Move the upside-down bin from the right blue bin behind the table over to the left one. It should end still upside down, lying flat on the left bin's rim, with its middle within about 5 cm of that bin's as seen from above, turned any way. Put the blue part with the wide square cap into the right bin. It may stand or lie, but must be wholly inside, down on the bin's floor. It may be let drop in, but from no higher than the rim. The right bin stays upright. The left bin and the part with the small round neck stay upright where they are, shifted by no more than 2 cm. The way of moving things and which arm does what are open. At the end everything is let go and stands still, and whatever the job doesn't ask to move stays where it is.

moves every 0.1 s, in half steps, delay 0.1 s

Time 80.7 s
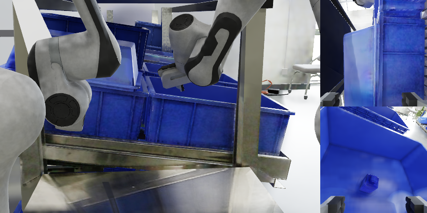C514 R530556554520574564596473501070e560474425 L444543494492502600485599497077e432446377

R502462402512478497500
R499470408510484499500
R499478416508488498500
R498482428506490500500
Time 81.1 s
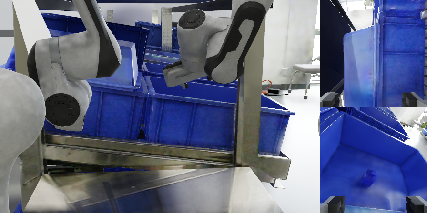C514 R530551541514570570595471510070e563465414 L444543494492502600485599497077e432446377

R497484444506494500500
R499486456506496500500
R498488468506496500500
R497490476
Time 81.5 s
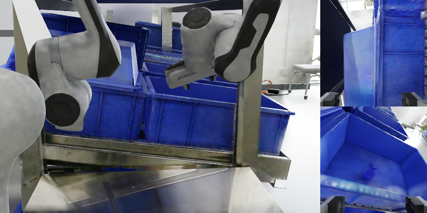C514 R531550531512569571595470512070e566461407 L444543494492502600485599497077e432446377

R497490482
R497490486
R497490488
R497490488
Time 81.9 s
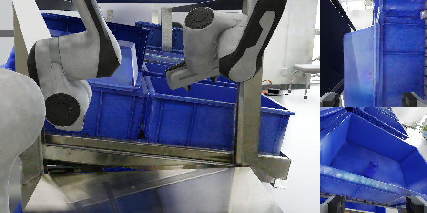C514 R531550527512569571595471513070e567459405 L444543494492502600485599497077e432446377

R496490494
R496488500
R496488506
R495488510
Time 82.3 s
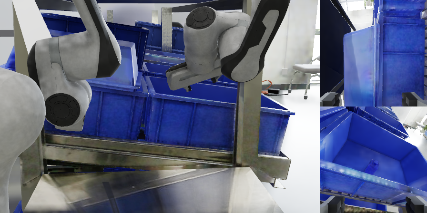C514 R531550525511569571595471513070e568459403 L444543494492502600485599497077e432446377

R495490512506500498500
R495490512
R495492512
R497492512
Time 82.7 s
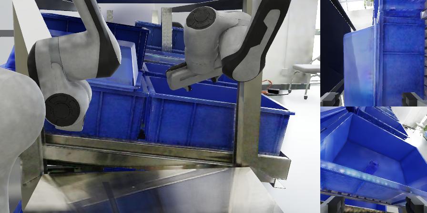C514 R531550525511569572595471513070e568459403 L444543494492502600485599497077e432446377

R497494512
R497496510
R498500508
R498504504
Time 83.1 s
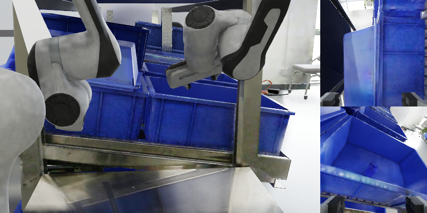C514 R531548526511567573595470512070e568459403 L444543494492502600485599497077e432446377

R500506504
R500506502
R500506502
R500504502
R500502502
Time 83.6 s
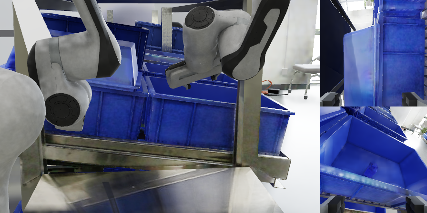C514 R531549526512567573595470512070e568459403 L444543494492502600485599497077e432446377

R500500502
R500500502
hold
hold
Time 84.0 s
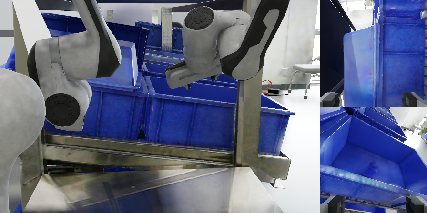C514 R531549526512567573595470512070e568459403 L444543494492502600485599497077e432446377

hold
hold
hold
hold
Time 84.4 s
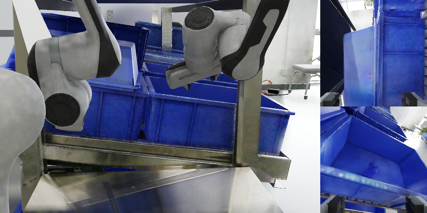C514 R531549526512567573595470512070e568459403 L444543494492502600485599497077e432446377

hold
hold
hold
hold
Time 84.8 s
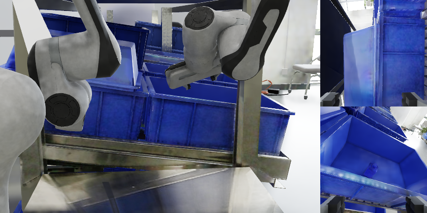C514 R531549526512567573595470512070e568459403 L444543494492502600485599497077e432446377

hold
hold
hold
hold
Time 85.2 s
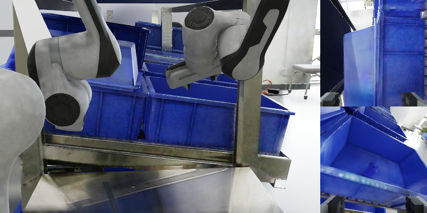C514 R531549526512567573595470512070e568459403 L444543494492502600485599497077e432446377

done
